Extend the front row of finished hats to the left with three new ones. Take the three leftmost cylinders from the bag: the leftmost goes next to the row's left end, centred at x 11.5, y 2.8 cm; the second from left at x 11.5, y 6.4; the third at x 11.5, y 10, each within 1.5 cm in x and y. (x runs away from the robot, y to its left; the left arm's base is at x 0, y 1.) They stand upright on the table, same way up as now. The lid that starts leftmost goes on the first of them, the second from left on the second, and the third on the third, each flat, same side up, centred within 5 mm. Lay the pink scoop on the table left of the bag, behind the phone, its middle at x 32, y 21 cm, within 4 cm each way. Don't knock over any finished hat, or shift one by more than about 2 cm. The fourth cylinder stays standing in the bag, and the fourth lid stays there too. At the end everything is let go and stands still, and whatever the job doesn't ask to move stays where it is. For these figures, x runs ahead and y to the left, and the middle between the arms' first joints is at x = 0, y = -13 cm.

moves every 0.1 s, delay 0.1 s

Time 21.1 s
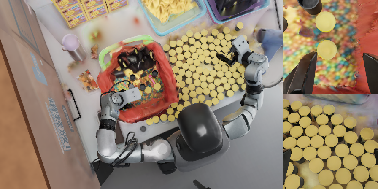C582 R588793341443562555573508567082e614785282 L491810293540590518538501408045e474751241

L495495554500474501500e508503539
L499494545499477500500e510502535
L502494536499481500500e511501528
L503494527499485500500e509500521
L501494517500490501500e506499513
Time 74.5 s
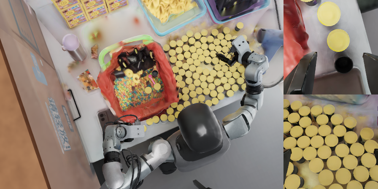C582 R588793341443562555573508567082e614785282 L492812253538592498501498400045e481749212

L495484512501506497500
L496488509502504498500
L497493507
L499496504
L499497504
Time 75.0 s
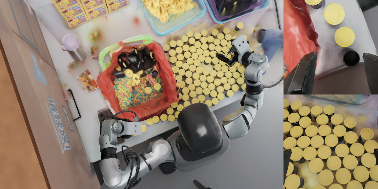C582 R588793341443562555573508567082e614785282 L491809255540592496496498400045e480750214

L499497504
L499497504
L500498503
L500499501
hold
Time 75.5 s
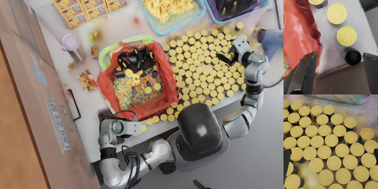C582 R588793341443562555573508567082e614785282 L491808256540592498496499400045e479750214

hold
L500499503e498500503
L499499511500498500500e495500508
L497500522500496501500e492499517
L496500533500493503500e489499525
L498500543501491503500e488499532
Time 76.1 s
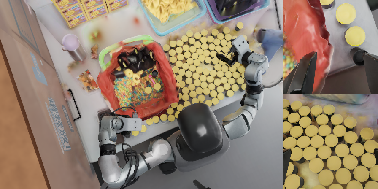C582 R588793341443562555573508567082e614785282 L491808262540592498498499400045e477750220

L501498551502490504500e489500538
L506498555503489503500e491501543
L511498555502488503500e495501545
L517499552501488502500e499502546
L521499548501488502500e503503545
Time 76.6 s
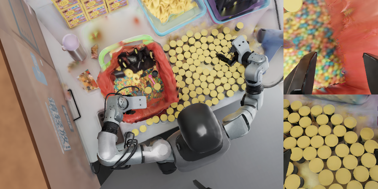C582 R588793341443562555573508567082e614785282 L497809285537593503508500400045e474750239

L524498542501489502500e507504542
L524498534500491502500e509504537
L521498527499492502500e510503531
L517498520500494502500e509502523
L509498513500495501500e506501514
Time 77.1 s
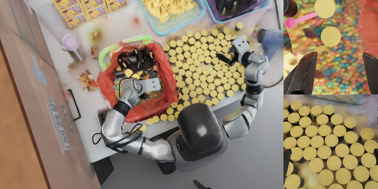C582 R588793341443562555573508567082e614785282 L509810298535594504518498402045e477752255

L502497508501497501500e503500505
L498497505
L498497504
L498497503
L498497503
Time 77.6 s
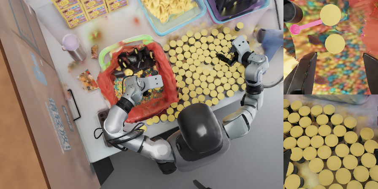C582 R588793341443562555573508567082e614785282 L510810299534594504520497402045e478752257

L498497503
L498497503
L498498503
L499498502
hold
hold
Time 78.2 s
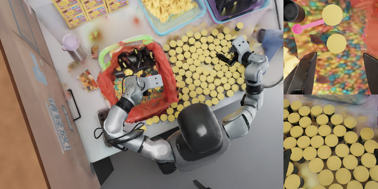C582 R588793341443562555573508567082e614785282 L510809300534594506521498402045e478753258

hold
hold
L500518502e501508504
L500550502e503523510
L500564500e504530511
L499542499e503520506
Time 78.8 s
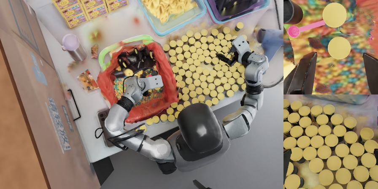C582 R588793341443562555573508567082e614785282 L510823300534594505521498402045e478757259

L498515501
L498503500
L499503498
L500503498
L500503498
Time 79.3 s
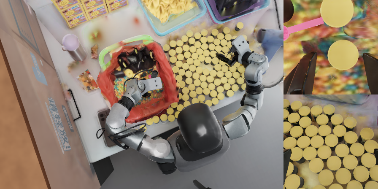C582 R588793341443562555573508567082e614785282 L510825300534594506521499402045e479760260

L500502498
hold
hold
hold
L500500500500500500475
L500500500500500500475
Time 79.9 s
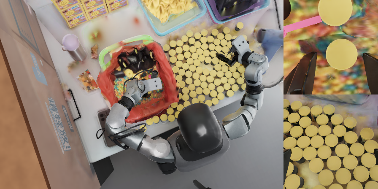C582 R588793341443562555573508567082e614785282 L510826300534594506521499402035e479760260

L500500500500500500486
L500500500500500500494
L500500500500500500494
L500500500500500500494
L500500500500500500504
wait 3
L500495500501503500500e500496499
L499481498501509499500e498487497
L497465494501517499500e497476492
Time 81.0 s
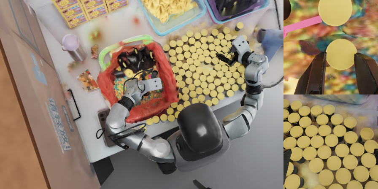C582 R588793341443562555573508567082e614785282 L509822300534594505515500401026e479757259

L495456487500523499500e497470488
L494460481498524501500e497473487
L495473482497518501500e498482489
L498488488497510501500e499492495
L499497495498504500500
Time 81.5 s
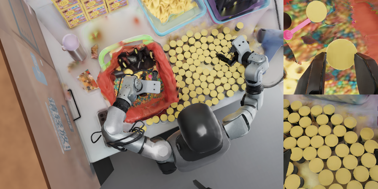C582 R588793341443562555573508567082e614785282 L507809295534594495490499401026e478749256

L500499498
hold
hold
hold
L497499499e499500497
L492499496501499498500e496501491
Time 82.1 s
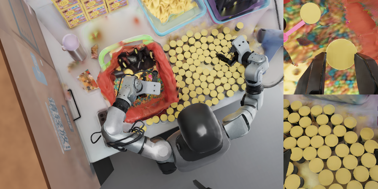C582 R588793341443562555573508567082e614785282 L507808295534594495489498401026e477749253

L484499491502499497500e493502483
L477500484502499496500e491503475
L471501476501500496500e491503469
L468501469501500496500e492503463
L466501461501500497500e495503458
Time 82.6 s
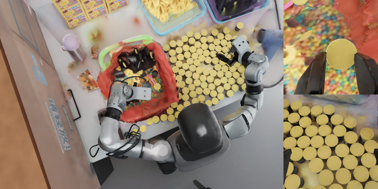C582 R588793341443562555573508567082e614785282 L495808285539592499493501400026e475749241

L467502454e498502456
L469502448e503501455
L474501445e507499457
L479499445499503500500e510498460
L484498449499503501500e512497466
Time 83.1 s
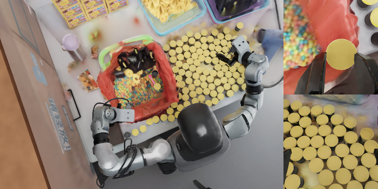C582 R588793341443562555573508567082e614785282 L482808264540592499493502400026e475750224

L489500453497502501500e512498472
L494501460496502500500e511498479
L498501474497502499500e507498488
L500501486e503499495
L501502493
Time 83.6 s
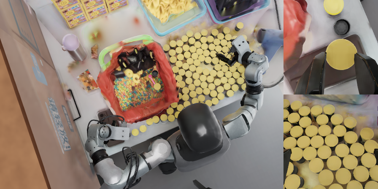C582 R588793341443562555573508567082e614785282 L479807251539592496490500400026e479749215

L501502496
L500502497
L500501497
L500501497
L501501498
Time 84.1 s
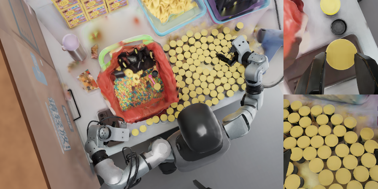C582 R588793341443562555573508567082e614785282 L479807250539592496490499400026e479749214

L501501498
hold
hold
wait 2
L502504500500498500500e500500499
L507514500499493500500e501502498
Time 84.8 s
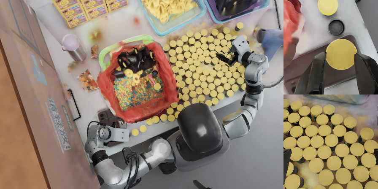C582 R588793341443562555573508567082e614785282 L479808250539592496493499400026e480749214

L512527499498488501500e501504496
L516536498498486502500e501506495
L517539496498486504500e501507495
L515535495499488505500e501506496
L511525495500492505500e501504497
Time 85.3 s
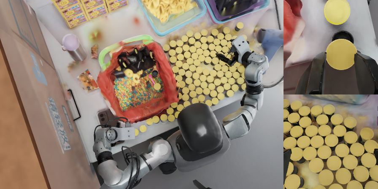C582 R588793341443562555573508567082e614785282 L485822250536593504512499401026e480751212

L506514497500497503500e500502499
L502505499
hold
hold
hold
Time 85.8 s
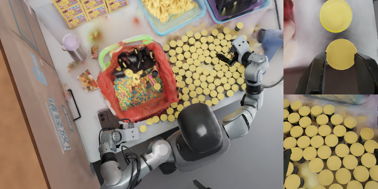C582 R588793341443562555573508567082e614785282 L486824249534594505515500401026e480751212

L500501500500501500520
L500501500500501500520
L500500500500500500513
hold
hold
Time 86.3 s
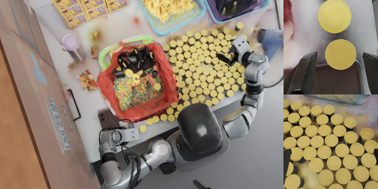C582 R588793341443562555573508567082e614785282 L486824249534594504514500401045e481751212

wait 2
L499494500500503500500
L499488499500506500500
L500483500500509500500
L500486500500507500500
L498487500500504499500e501494501
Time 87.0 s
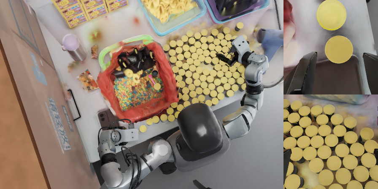C582 R588793341443562555573508567082e614785282 L486819248533594501506499400045e481751211

L496487500500500497500e501493501
L493484501501498496500
L492483504503498497500
L494484505502501497520
L495485508501504497520
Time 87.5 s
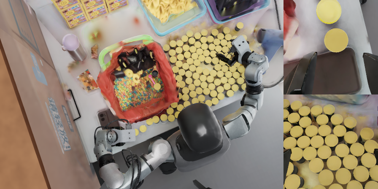C582 R588793341443562555573508567082e614785282 L483814248536593500506498400054e481750211

L496485510501505496511
L496484511501506496500
L496484511501506496500
L497489508501504498500
L499494505
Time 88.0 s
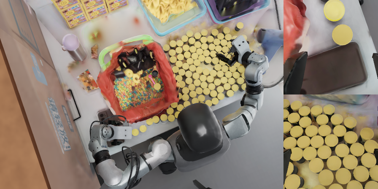C582 R588793341443562555573508567082e614785282 L481809252540592496496498400065e480749214

L500497502
L500498502
L500498502
L500498502
L501498502
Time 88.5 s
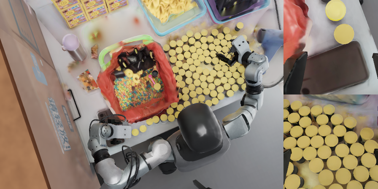C582 R588793341443562555573508567082e614785282 L481808252540592496496498400065e479749214

hold
hold
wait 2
L500500504501499500500e499500501
L501499514502497499500e496500507
L503498530504495498500e492500516
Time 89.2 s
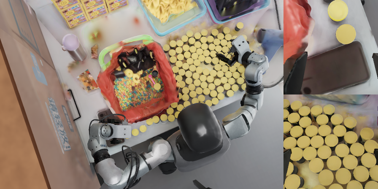C582 R588793341443562555573508567082e614785282 L481808254540591499498499400065e478750217

L506498547506492497500e488500525
L509497559507489496500e487501533
L513496567507486495500e488502539
L519496573507485494500e490502544
L525497573505484494500e494503548
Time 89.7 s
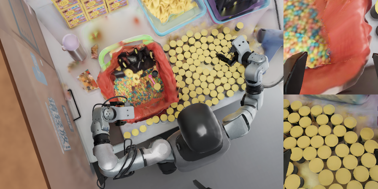C582 R588793341443562555573508567082e614785282 L488807279546588512510508401065e475750230

L531500568502484494500e499503550
L536502560500484494500e504505549
L539503552498485495500e508505546
L538503542497487497500e511505541
L537505532496490498500e513504537
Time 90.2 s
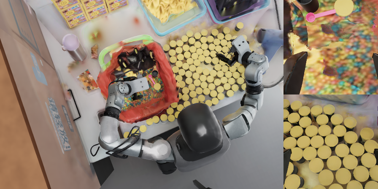C582 R588793341443562555573508567082e614785282 L506810303551584519528504404065e475752251

L531505523495491500500e513503530
L524503515496494500500e511502522
L515499510498496501500e508501513
L505497507e503499505
L501496506
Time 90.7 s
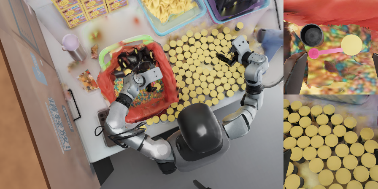C582 R588793341443562555573508567082e614785282 L516812308550585516536497407065e480754261

L499497505
L500496504
L500496504
L500496504
L500496503
